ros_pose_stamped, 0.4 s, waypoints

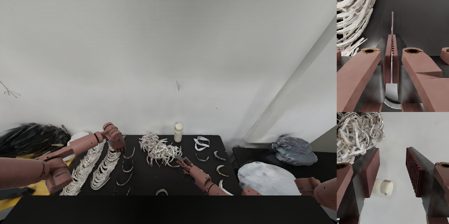R 350 -56 284, 75 57 -34, 27 21 94, 29. L 515 349 68, 9 4 -99, 36 -93 0, 1. Base. Camera 56 0 884, 75 0 -66, 0 -100 0
right_pose: {position: {x: 0.3498, y: -0.0562, z: 0.2839}, orientation: {x: 0.364, y: 0.733, z: 0.514, w: 0.256}}
right_gripper: {position: 0.0289}
left_pose: {position: {x: 0.5152, y: 0.3488, z: 0.0680}, orientation: {x: -0.982, y: -0.184, z: -0.049, w: 0.010}}
left_gripper: {position: 0.0010}
base: {forward: 0.0000, left: 0.0000, turn_left: 0.000}

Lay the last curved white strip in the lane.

right_pose: {position: {x: 0.3501, y: -0.0566, z: 0.2838}, orientation: {x: 0.366, y: 0.734, z: 0.514, w: 0.253}}
right_gripper: {position: 0.0302}
left_pose: {position: {x: 0.5148, y: 0.3474, z: 0.0466}, orientation: {x: -0.982, y: -0.183, z: -0.048, w: 0.012}}
left_gripper: {position: 0.0000}
